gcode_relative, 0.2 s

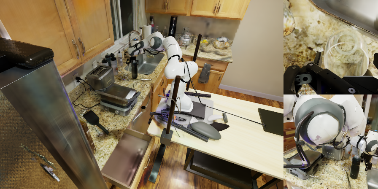R 631 -455 87, 15 4 -99, -91 -38 -15, 85. Camera -88 961 964, 29 -71 -64, -92 -38 0

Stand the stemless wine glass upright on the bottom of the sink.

G91 G1 X-0.6 Y0.8 Z0.5 A0.0 B0.1 C0.0 S45.5
